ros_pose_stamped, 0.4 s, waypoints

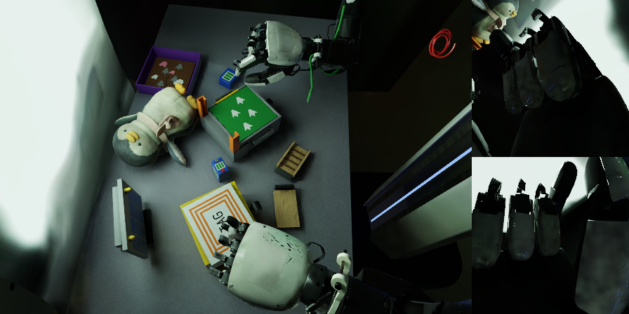R 451 -111 132, 61 55 -57, -66 -3 -75, 14, tips 42 92 67, 45 53 71, 24 75 5, 38 73 -10, 51 70 -25. L 437 282 188, 8 -74 -67, 93 -19 31, 35, tips 34 -99 75, 37 -39 78, 22 -73 12, 37 -72 -1, 51 -71 -14. Camera 461 380 678, 1 -46 -89, -100 -2 0
right_pose: {position: {x: 0.4515, y: -0.1113, z: 0.1324}, orientation: {x: -0.711, y: 0.527, z: -0.094, w: 0.457}}
right_gripper: {position: 0.0137}
right_thumb: {thumb_x: 0.0416, thumb_y: 0.0925, thumb_z: 0.0665}
right_index: {index_x: 0.0449, index_y: 0.0533, index_z: 0.0709}
right_middle: {middle_x: 0.0241, middle_y: 0.0750, middle_z: 0.0049}
right_ring: {ring_x: 0.0381, ring_y: 0.0726, ring_z: -0.0098}
right_little: {little_x: 0.0508, little_y: 0.0695, little_z: -0.0252}
left_pose: {position: {x: 0.4372, y: 0.2824, z: 0.1883}, orientation: {x: 0.744, y: 0.532, z: -0.200, w: 0.352}}
left_gripper: {position: 0.0349}
left_thumb: {thumb_x: 0.0344, thumb_y: -0.0993, thumb_z: 0.0755}
left_index: {index_x: 0.0367, index_y: -0.0387, index_z: 0.0781}
left_middle: {middle_x: 0.0220, middle_y: -0.0729, middle_z: 0.0122}
left_ring: {ring_x: 0.0370, ring_y: -0.0720, ring_z: -0.0006}
left_little: {little_x: 0.0514, little_y: -0.0706, little_z: -0.0137}

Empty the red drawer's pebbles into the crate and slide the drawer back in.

right_pose: {position: {x: 0.4353, y: -0.1157, z: 0.1328}, orientation: {x: -0.794, y: 0.398, z: -0.144, w: 0.436}}
right_gripper: {position: 0.0260}
right_thumb: {thumb_x: 0.0415, thumb_y: 0.0947, thumb_z: 0.0672}
right_index: {index_x: 0.0451, index_y: 0.0510, index_z: 0.0718}
left_pose: {position: {x: 0.4372, y: 0.2822, z: 0.1884}, orientation: {x: 0.742, y: 0.531, z: -0.202, w: 0.354}}
left_gripper: {position: 0.0398}
left_thumb: {thumb_x: 0.0344, thumb_y: -0.0989, thumb_z: 0.0754}
left_index: {index_x: 0.0369, index_y: -0.0406, index_z: 0.0776}
